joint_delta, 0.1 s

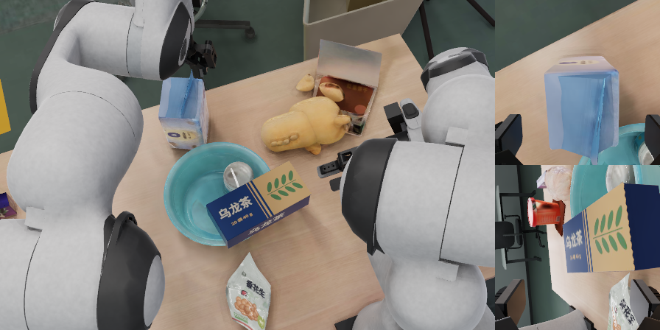R joints -82 -19 44 -163 60 87 -115, 278 -224 199, 16 90 -40, -7 -39 -92, 73. L joints -18 9 -9 -113 3 129 -47, 554 -29 265, 13 -4 -99, -45 -89 -2, 85. Camera -88 71 1219, 39 -15 -91, -35 -94 0

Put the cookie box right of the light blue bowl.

R444803491582411588478501 L502501499502499499502501
